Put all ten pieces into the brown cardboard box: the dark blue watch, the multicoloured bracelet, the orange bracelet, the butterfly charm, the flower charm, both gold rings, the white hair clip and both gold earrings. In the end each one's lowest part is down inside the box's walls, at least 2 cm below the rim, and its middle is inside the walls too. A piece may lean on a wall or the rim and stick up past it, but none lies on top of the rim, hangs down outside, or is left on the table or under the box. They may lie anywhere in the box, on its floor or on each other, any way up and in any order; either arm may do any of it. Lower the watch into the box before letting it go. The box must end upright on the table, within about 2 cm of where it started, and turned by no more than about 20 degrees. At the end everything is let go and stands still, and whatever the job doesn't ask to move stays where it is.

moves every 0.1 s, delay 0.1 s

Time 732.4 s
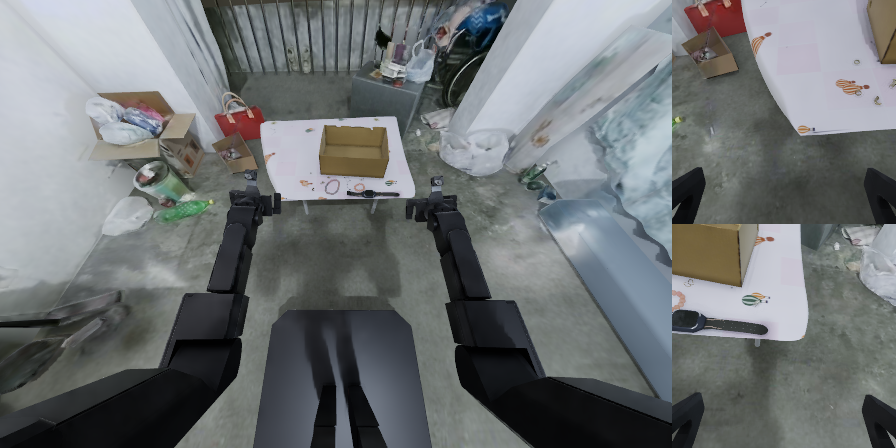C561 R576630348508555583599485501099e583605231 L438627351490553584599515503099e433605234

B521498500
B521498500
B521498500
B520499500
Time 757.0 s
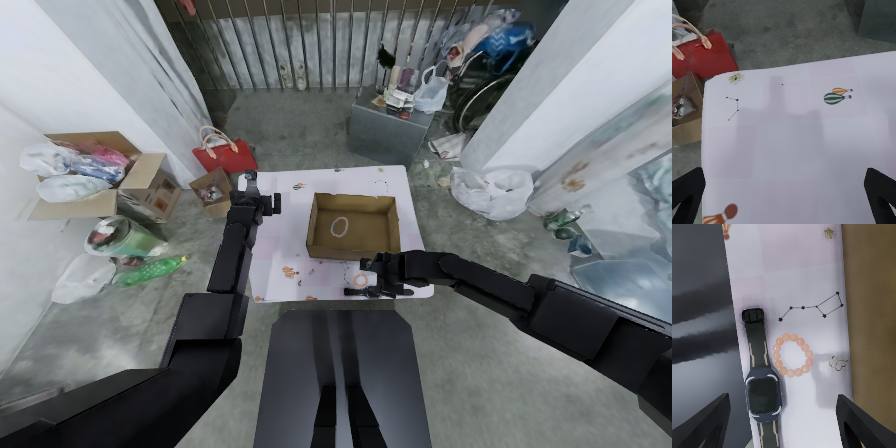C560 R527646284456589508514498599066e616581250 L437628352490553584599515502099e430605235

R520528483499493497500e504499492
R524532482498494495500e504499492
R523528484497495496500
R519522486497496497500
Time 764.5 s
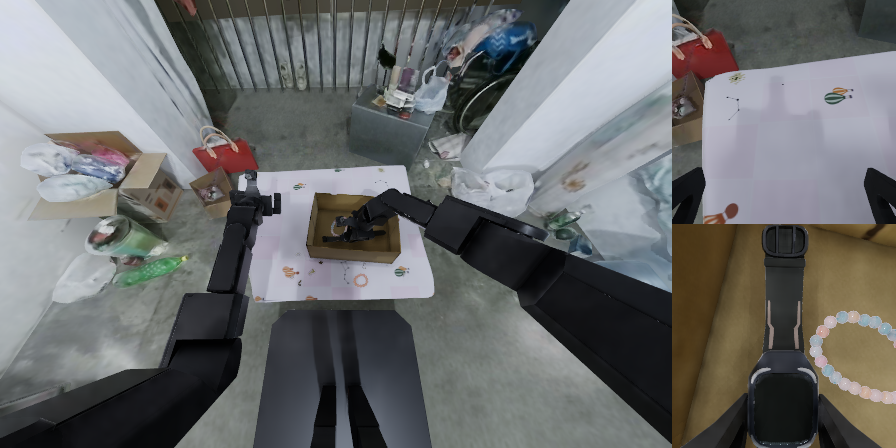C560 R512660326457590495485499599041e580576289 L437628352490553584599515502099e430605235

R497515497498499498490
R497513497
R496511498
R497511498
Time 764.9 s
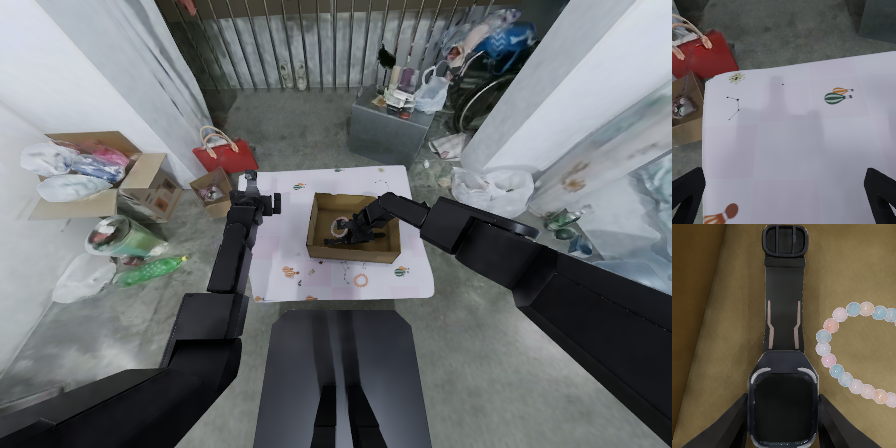C560 R513664326458591494484500599041e578576289 L437628352490553584599515502099e430605235

R497511498
R497510497
R496507498500499499515
R495505498499499499515
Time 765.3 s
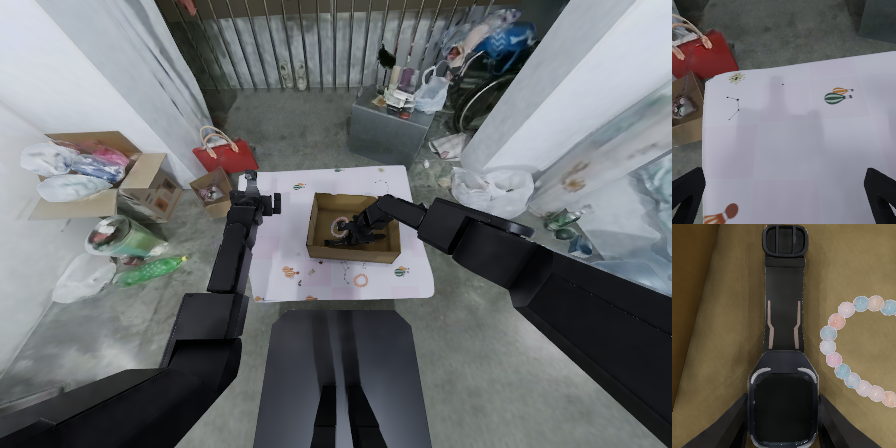C560 R513667326458591494485500599041e576576290 L437628352490553584599515502099e430605235

R495504497499499499514
R495503498
R495503496
R495503496
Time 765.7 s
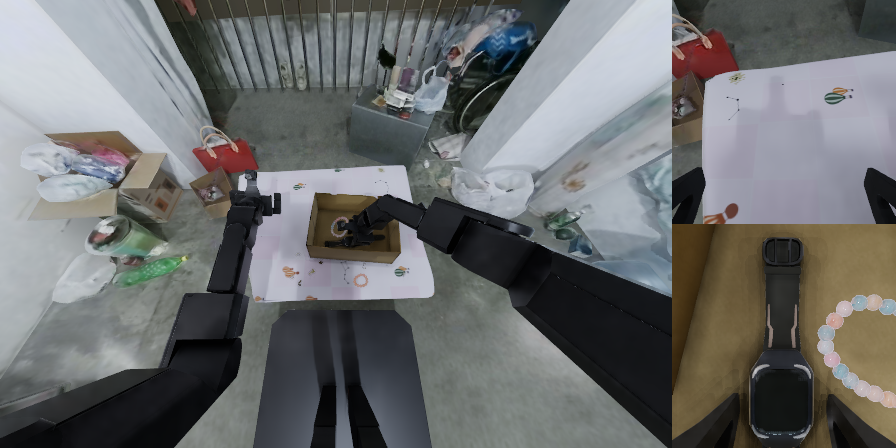C560 R513667326458591494484500599054e576576290 L437628352490553584599515502099e430605235

R496503497
R498502498
R500501500
hold
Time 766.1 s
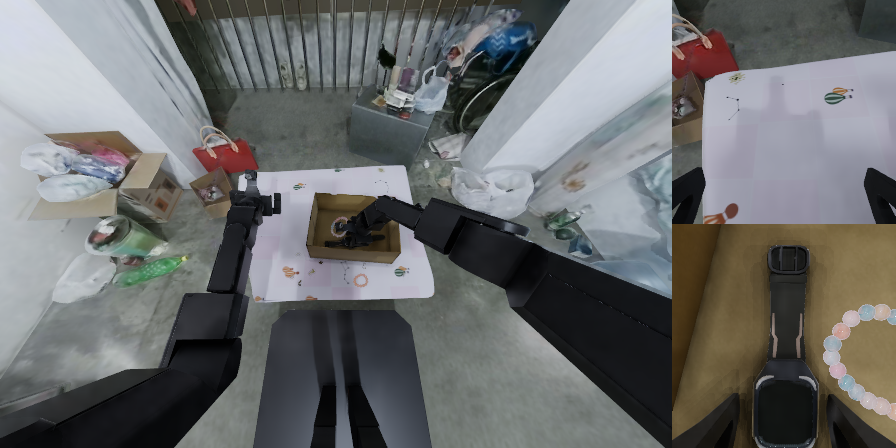C560 R512668326459591493484500599054e574576290 L437628352490553584599515502099e430605235

hold
hold
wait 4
R502482502500506500500
R504465505500512501500
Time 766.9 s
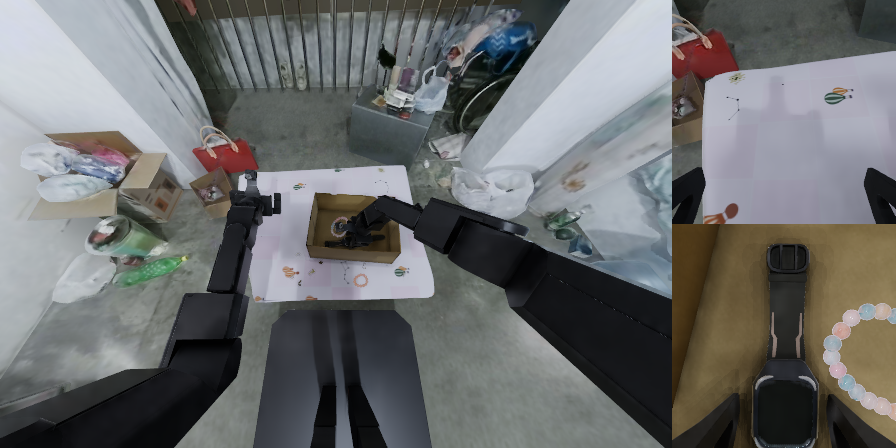C560 R513668326461592493485501599054e575577289 L437628352490553584599515502099e430605235

R501448504501516506500
R507450496501518505500
R505454484501517505521
R504454480501516505521
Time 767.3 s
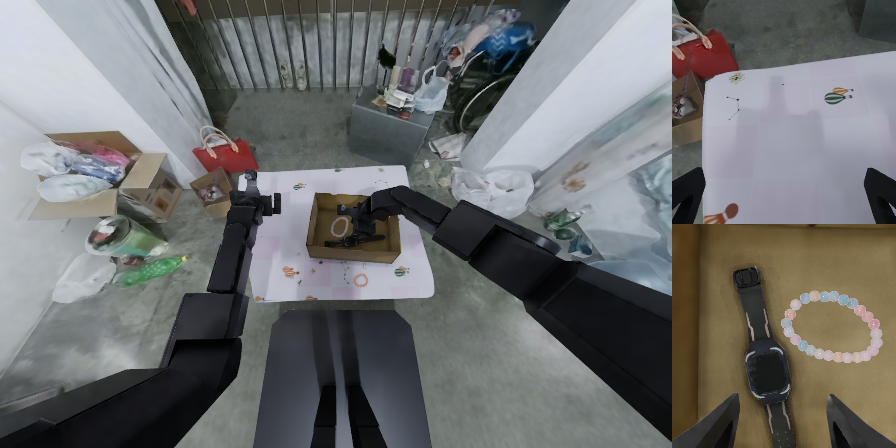C560 R515650329461592503510501599059e587579282 L437628352490553584599515502099e430605235

R503456471502516506512
R506460463503516505500
R506473453502514505500
R504482452502512505500e516520446
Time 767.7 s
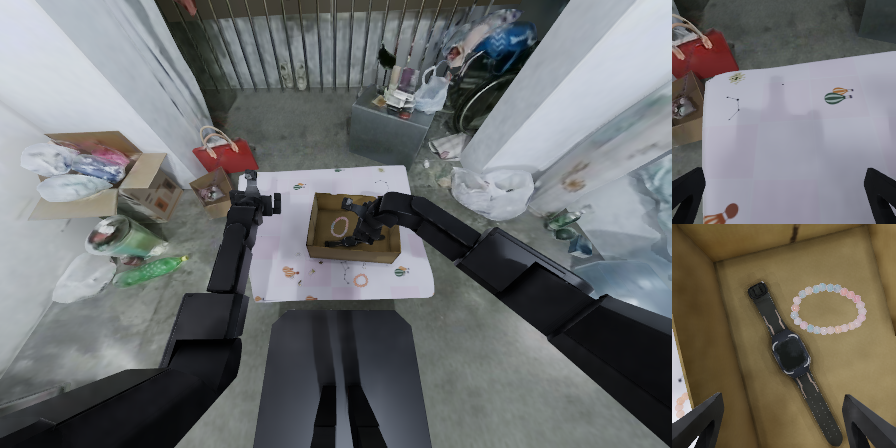C560 R516637320460590515536500593074e597586267 L437628352490553584599515502099e430605235

R505487461501510503500e511516454
R506494462501511503500
R509499464503513502500
R509503463500511502500
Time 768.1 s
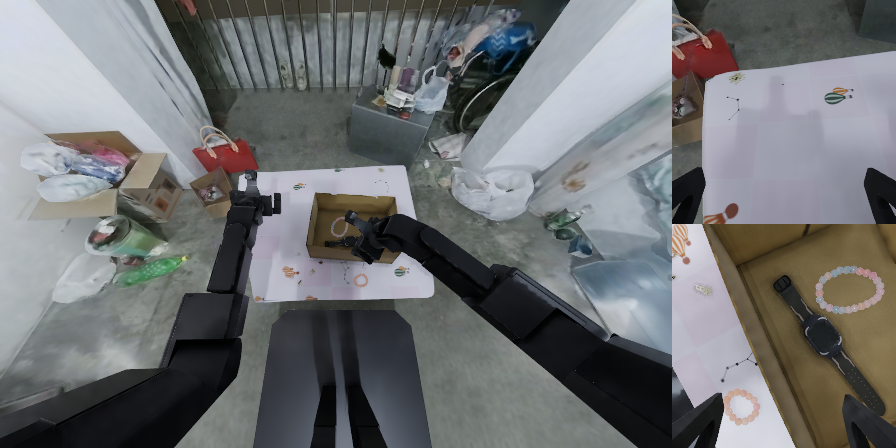C560 R517634307461589525552499586074e600593250 L437628352490553584599515502099e430605235

R508511463499510502500
R510515472502513501500
R509518469500512502500
R505524468499511502500
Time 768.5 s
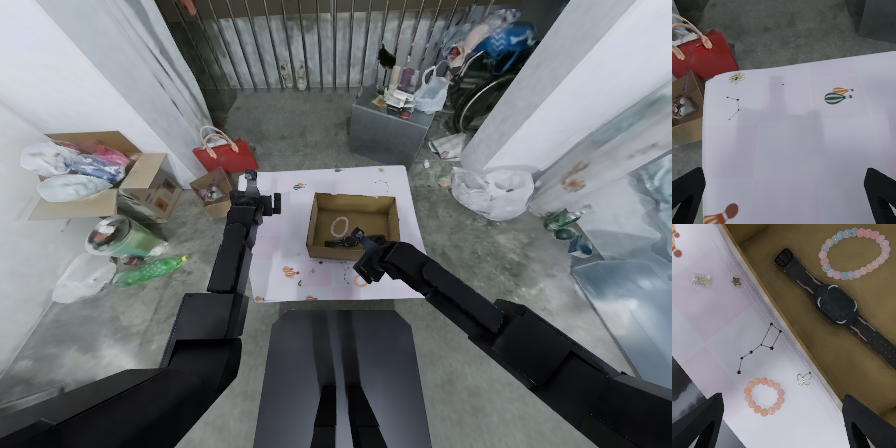C560 R519640296464588532565499576074e600597235 L437628352490553584599515502099e430605235

R505525478501513502500
R502525481499512502500
R506532483497512500500
R508532488498511500500
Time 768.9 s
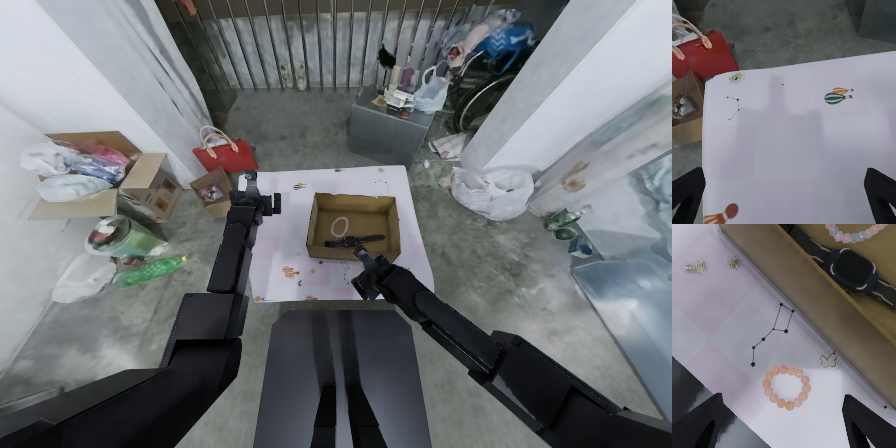C560 R519649289467586540577500564074e597599223 L437628352490553584599515502099e430605235

R508530489498510500500
R507525489498508499500
R506518490498506499500
R504514494498503500500
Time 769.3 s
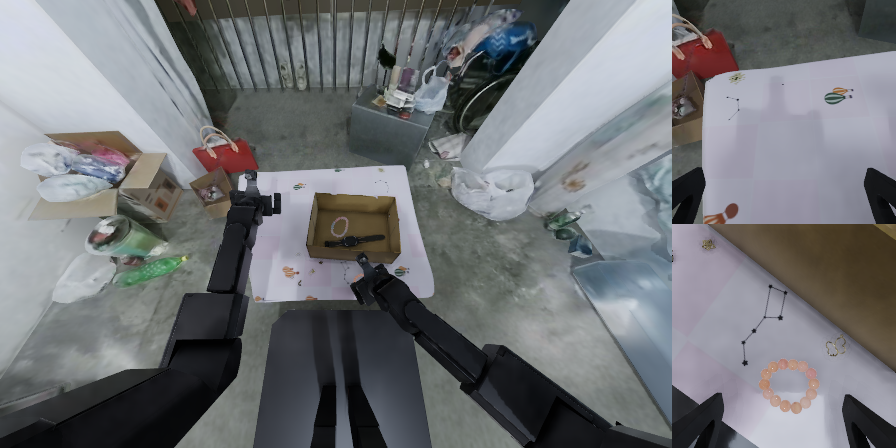C560 R520658288471585543583500555074e593601218 L437628352490553584599515502099e430605235

R504512498
R505512499
R504510501
R503509501
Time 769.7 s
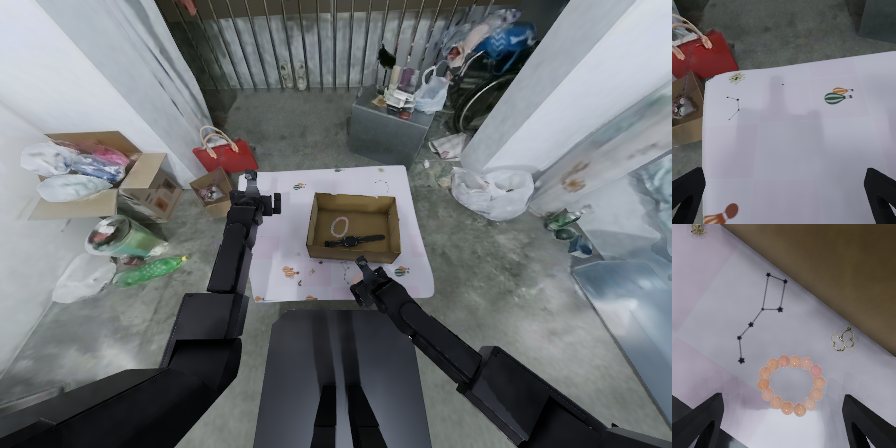C560 R520662287472586543584500554074e591602217 L437628352490553584599515502099e430605235

R504508502e495502497
R503507504e495502498
R504504504
R504503501
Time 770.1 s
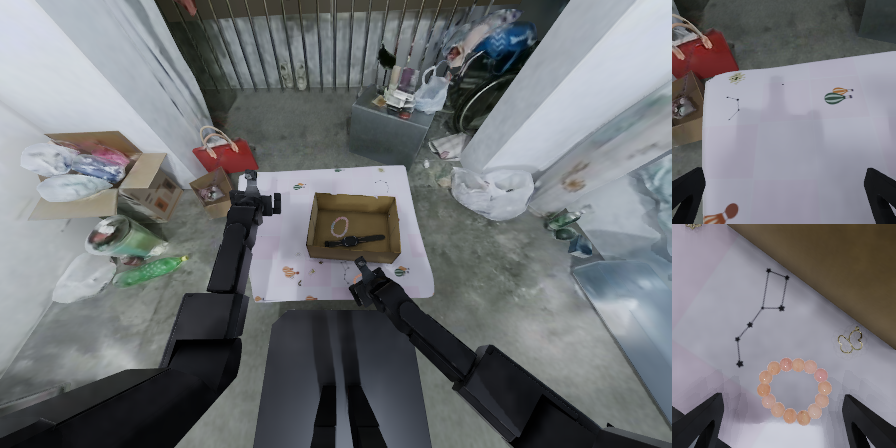C560 R520665287472586542584501554074e590603217 L437628352490553584599515502099e430605235

R505500502
R504500502
R504499503
R504500502
R503499502
R502500501
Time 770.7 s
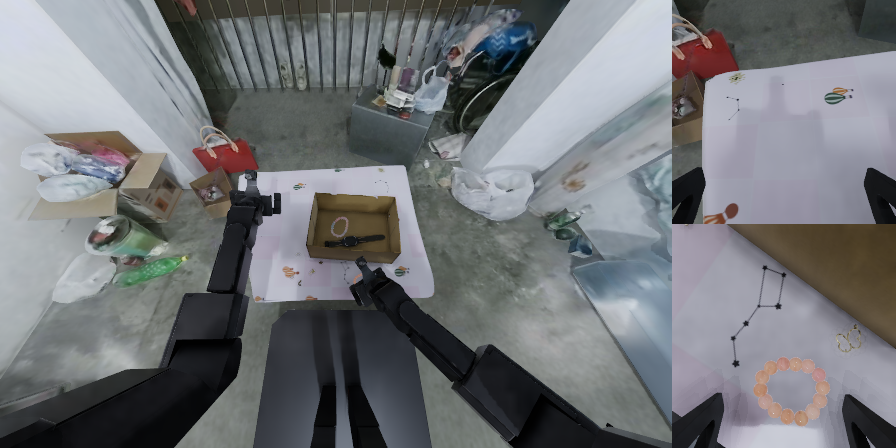C560 R521666288472586542585501553074e589603217 L437628352490553584599515502099e430605235

hold
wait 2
R501504503
R501508506
R500510507
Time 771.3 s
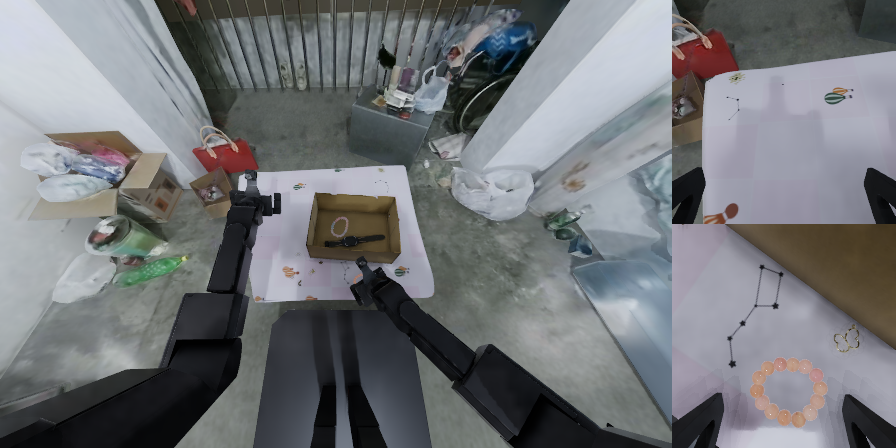C560 R521667288472586542584501554074e589603217 L437628352490553584599515502099e430605235

R499509507
R499508503
R500507501
R499503501500501500460
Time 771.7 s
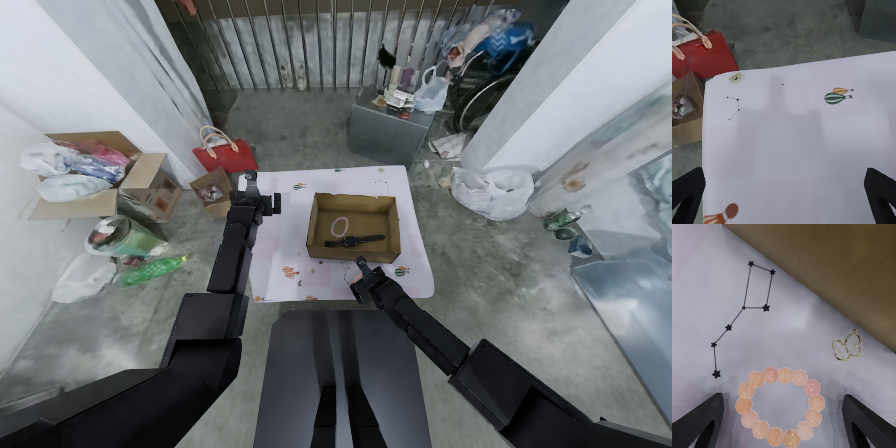C560 R521670290473586543584500553074e588603219 L437628352490553584599515502099e430605235

R498500502500501500460
R498500501500500500460
R498500500500499500460
R498500500500500500460
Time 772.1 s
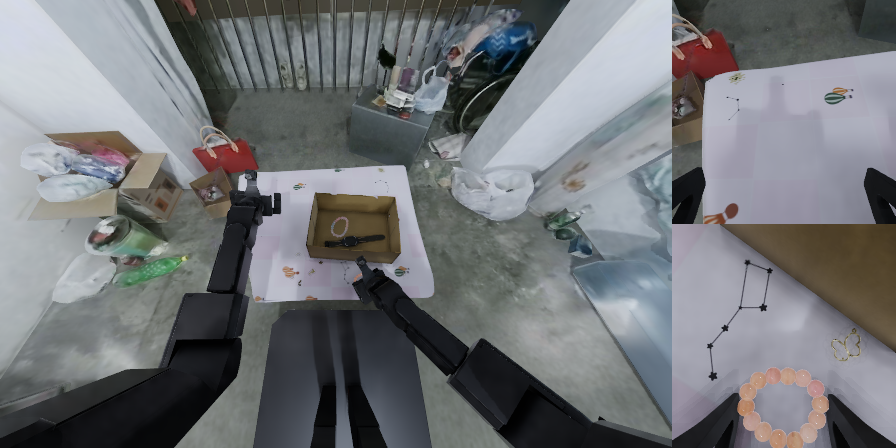C560 R521671290473586543585500553054e588603219 L437628352490553584599515502099e430605235

R498500500500500500460
R498480500
R498460500
R497463501502499502490
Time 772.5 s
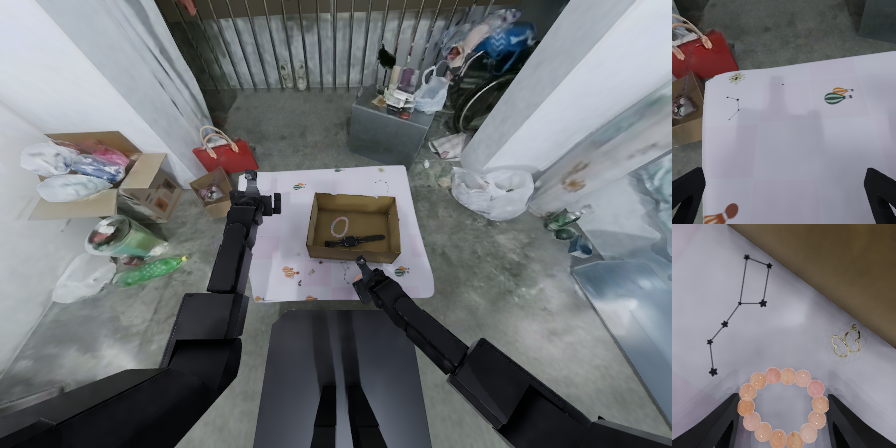C560 R521669290475588540585500552054e588603219 L437628352490553584599515502099e430605235

R500476503504499503490
R507494498
R509498497
R508499496
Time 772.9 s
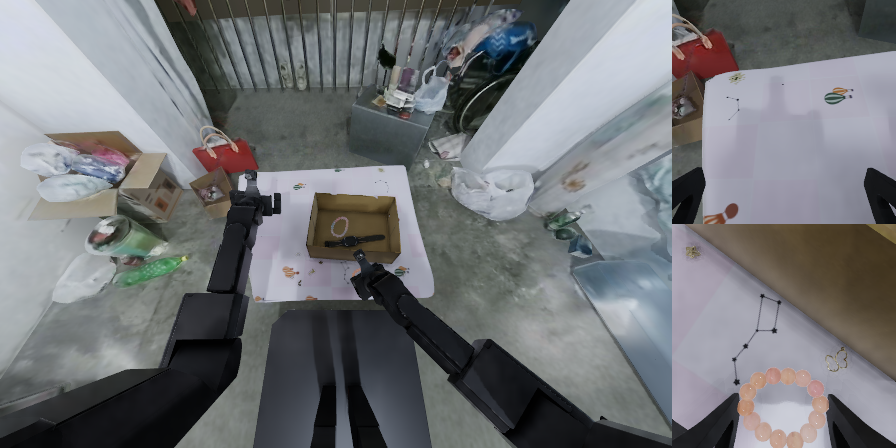C560 R519661292472586543585501553054e589603219 L437628352490553584599515502099e430605235

R508499496
R506498496
R502498497
R499497499
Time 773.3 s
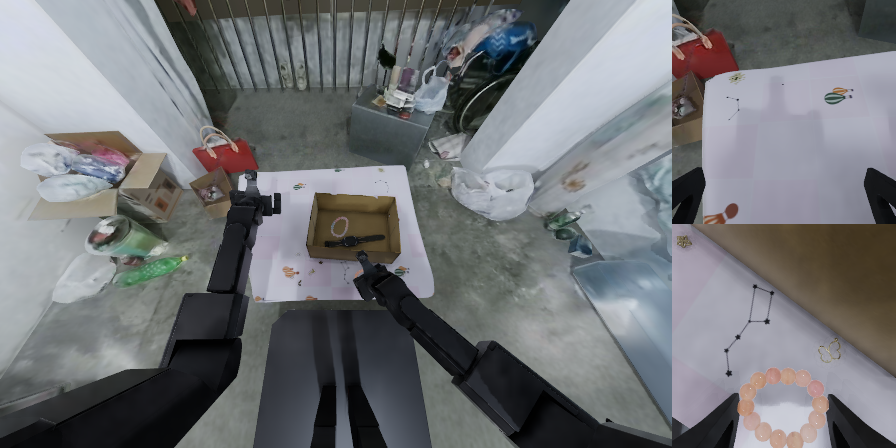C560 R521661291473586543585500553054e590603219 L437628352490553584599515502099e430605235

R500498500
hold
hold
hold
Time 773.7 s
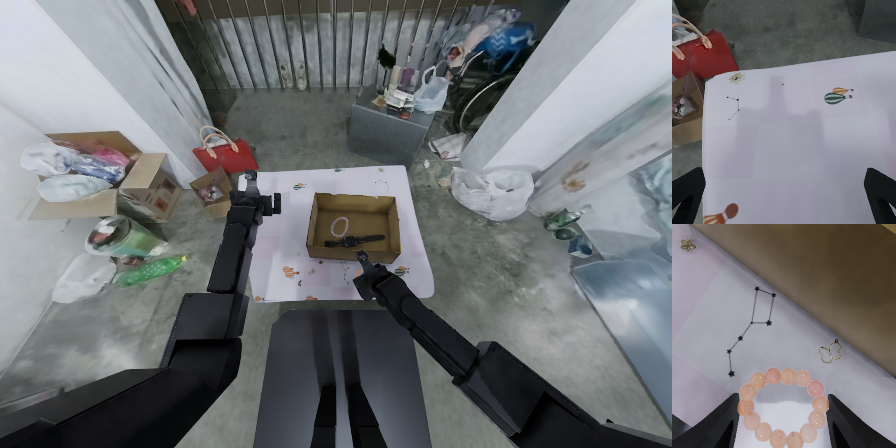C560 R521661291473586543585500553054e590602219 L437628352490553584599515502099e430605235

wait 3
R500482502
R500464503
R499446513
R498440521503500502490
R499447538503500502490
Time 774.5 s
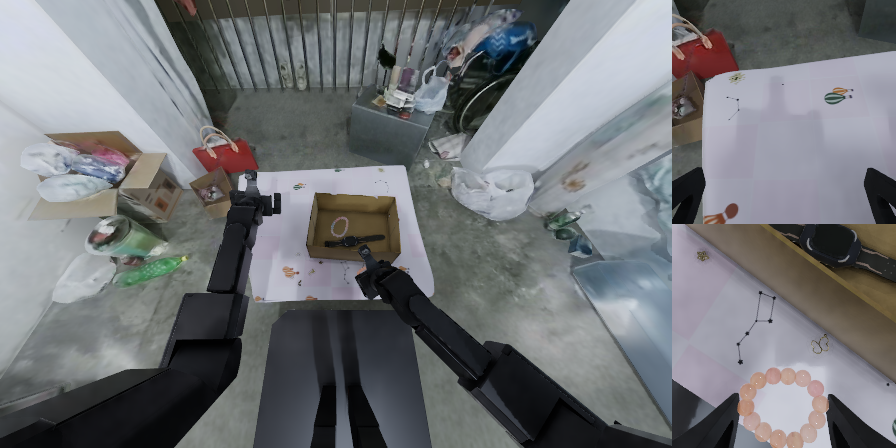C560 R522649290474588539585501553054e592602220 L437628352490553584599515502099e430605235

R500452556505500501490
R503471560506500500490
R499488551504500501490
R501504542
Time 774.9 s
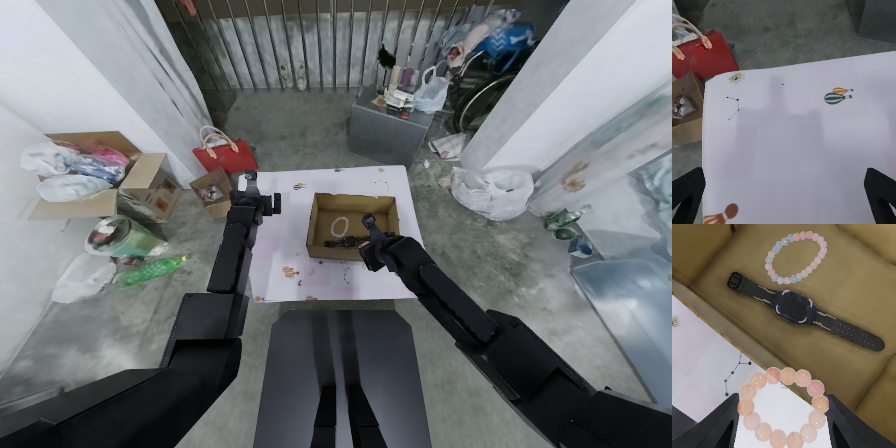C560 R523634306472586543584500554054e593601231 L437628352490553584599515502099e430605235

R500508528
R498510529
R495517530
R498522539
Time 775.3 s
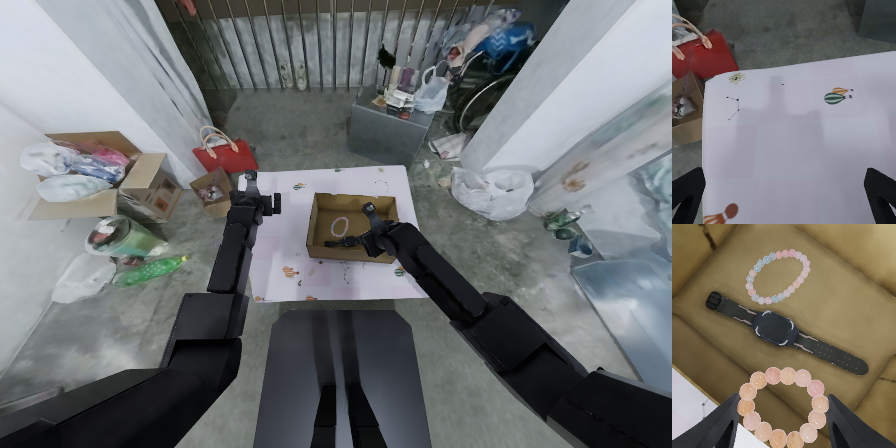C560 R524637316472586543584500554054e592600239 L437628352490553584599515502099e430605235

R498514529
R498518525
R496524525
R497530532
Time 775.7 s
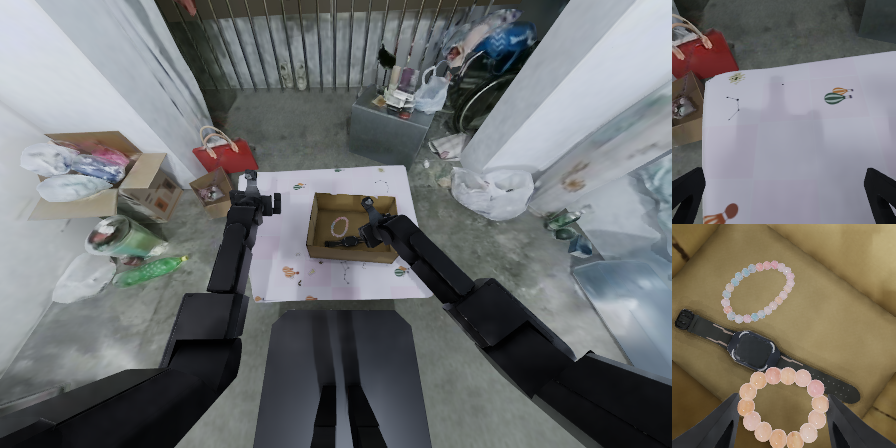C560 R525644326472586544584500554054e590599245 L437628352490553584599515502099e430605235

R497519524
R496522518
R494526517e482501515
R495530519
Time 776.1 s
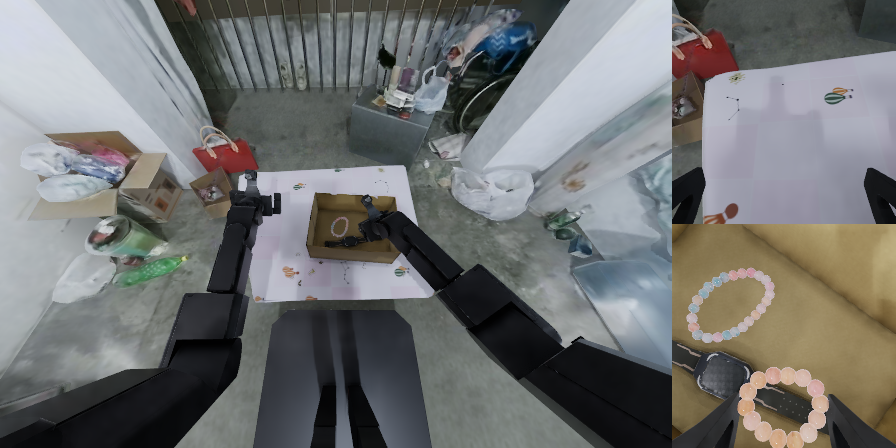C560 R526652334472585544584500554054e587599251 L437628352490553584599515502099e430605235

R496524518
R498519515
R497515512
R494513508
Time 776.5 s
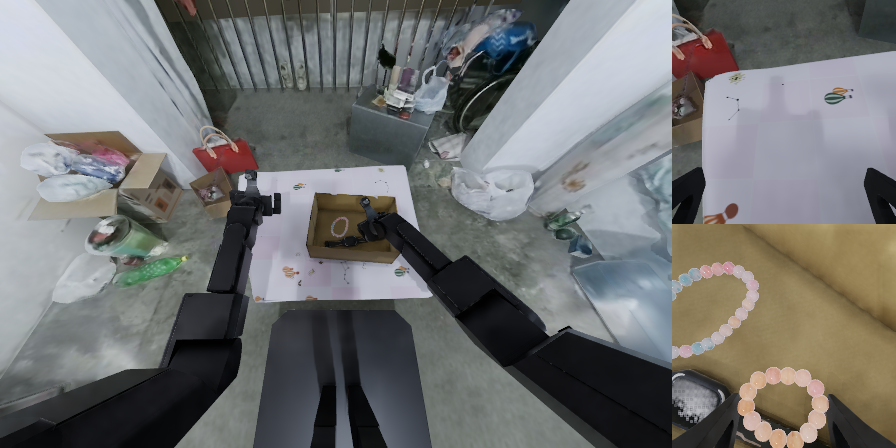C560 R527661338473586543585501553054e583599255 L437628352490553584599515502099e430605235

R492510507
R492508508
R492507508
R491506507
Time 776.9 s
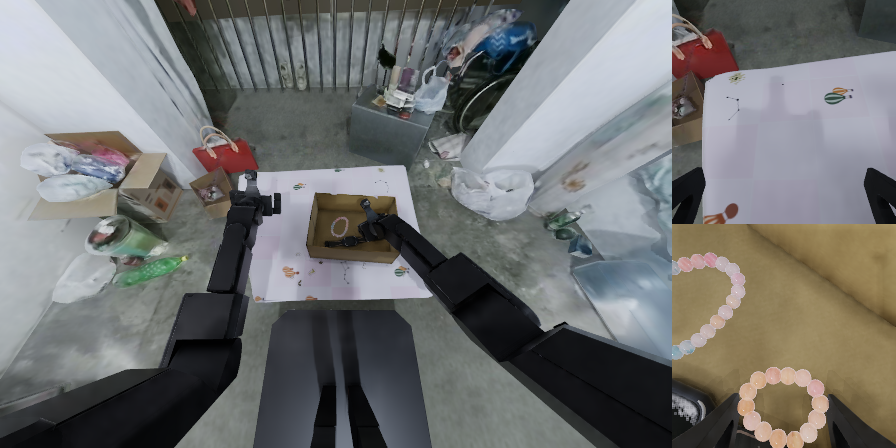C560 R528665340473586543585501552054e582598257 L437628352490553584599515502099e430605235

R491507506
R490506506
R490503505499499499515
R490499505499499499515
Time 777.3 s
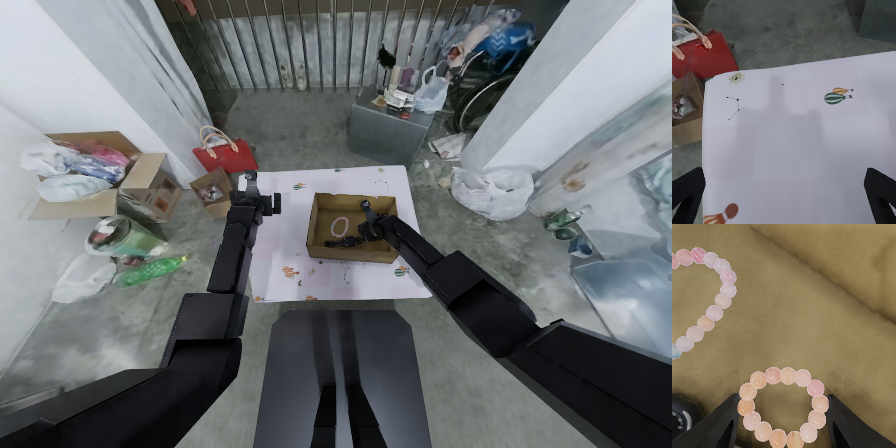C560 R528668341473586543586501552054e581598259 L437628352490553584599515502099e430605235

R489498504500498500514
R489498505
R490498504
R492498503
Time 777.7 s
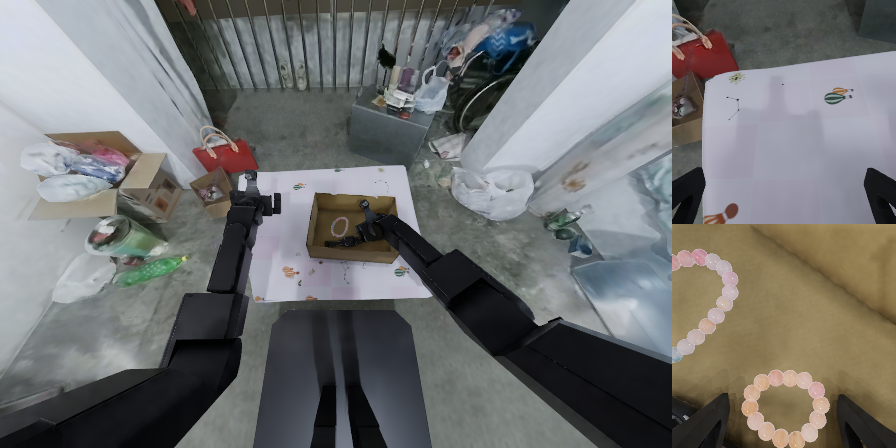C560 R527668341473586543585501552067e580598260 L437628352490553584599515502099e430605235

R496500501
hold
hold
hold
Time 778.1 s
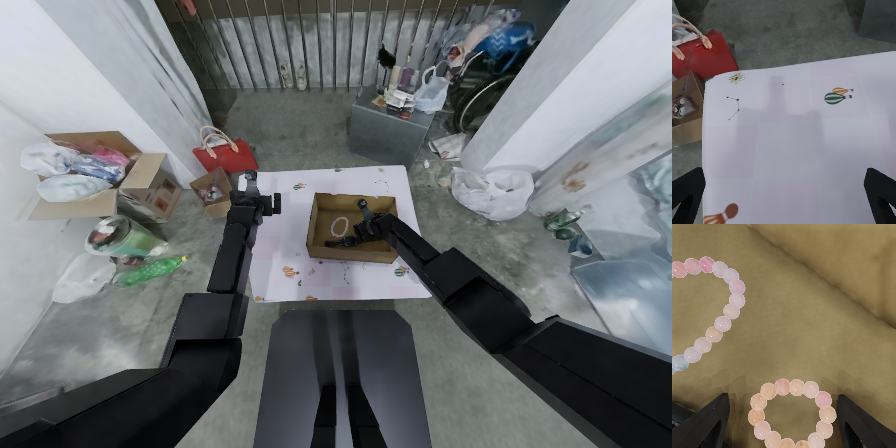C560 R526668341473586542585501553067e579598260 L437628352490553584599515502099e430605235

R499498501
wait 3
R500482494500504500500
R500464488500508500500
R498445479504509503500
R510446469503510502500
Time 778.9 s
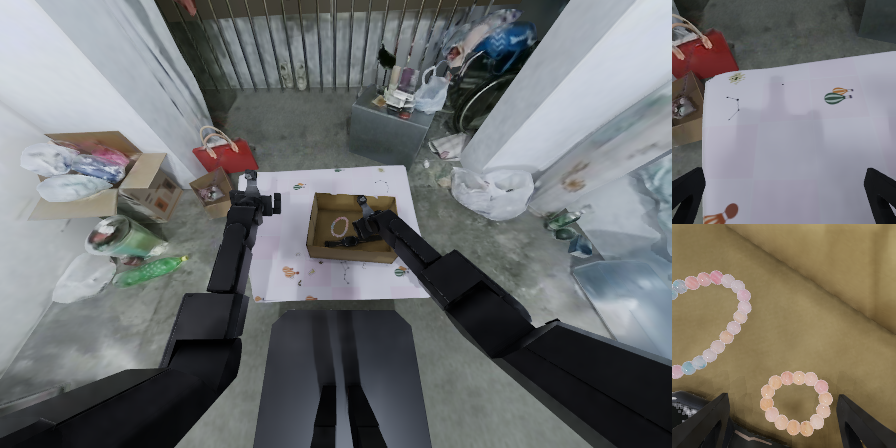C560 R525660340477588542588500547067e579599257 L437628352490553584599515502099e430605235

R523452461503511502467
R528453461504511501467
R527464462503509501480
R524473467502507501500
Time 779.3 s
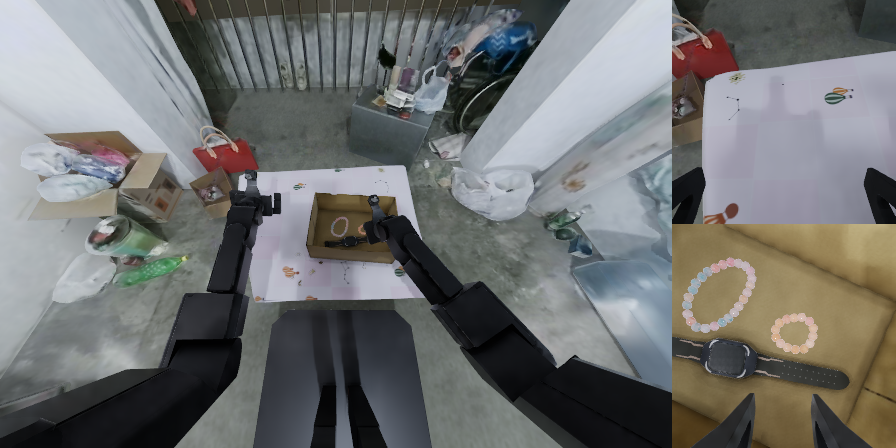C560 R530644326483587546594500533033e585603241 L437628352490553584599515502099e430605235

R527479469501507500500
R521485479502505500500
R523491476501505500500
R528494472501507500500
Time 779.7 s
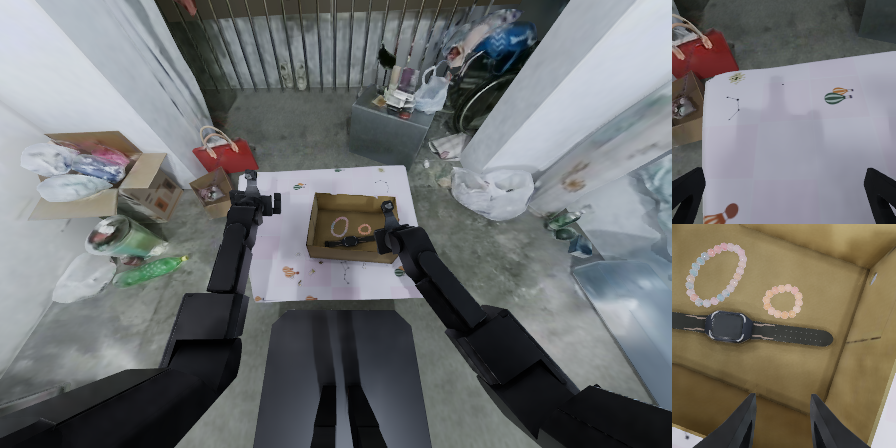C560 R536638316486586548597501526033e589603229 L437628352490553584599515502099e430605235

R534495465500508499500
R526498474499505499500
R524502481501505499500e508494471
R529509480501507499500e508493468
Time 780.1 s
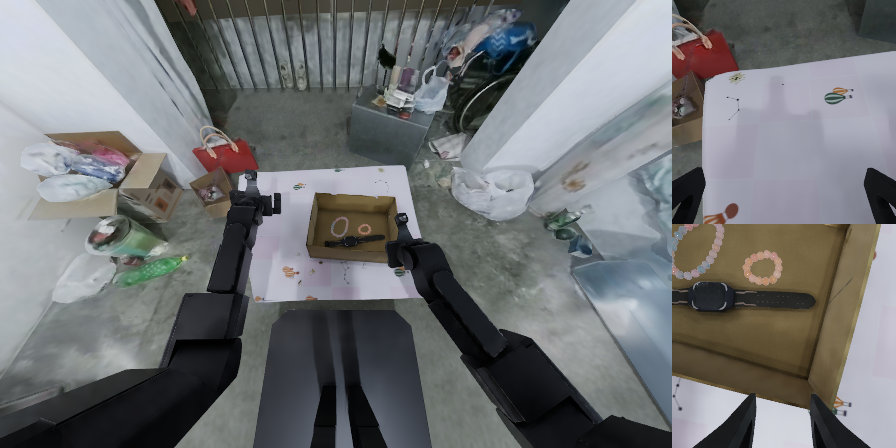C560 R544638307490586549598502518033e592602218 L437628352490553584599515502099e430605235

R533517470499508499500
R523515475498505499500
R524517482499505498500
R525523486500507499500
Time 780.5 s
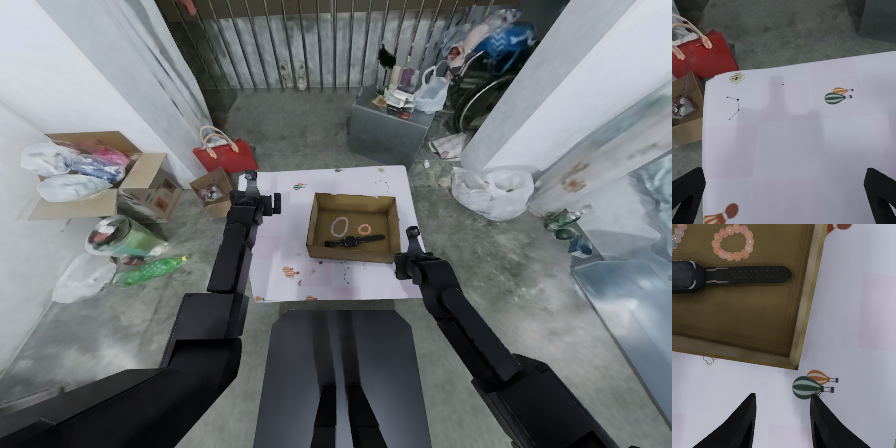C560 R550643300493586551599502510033e593600209 L437628352490553584599515502099e430605235

R529534479497509499500
R523532477495507498500
R517531482496506498500
R512528489499507499500
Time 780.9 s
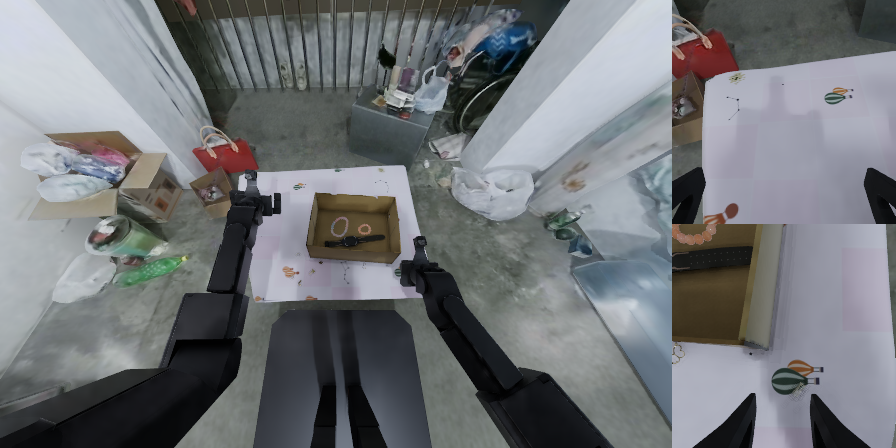C560 R557651297498585553600501502033e593599204 L437628352490553584599515502099e430605235

R511532486496508500500
R510529484495506500500
R510522487497505500500
R509518491498504500500
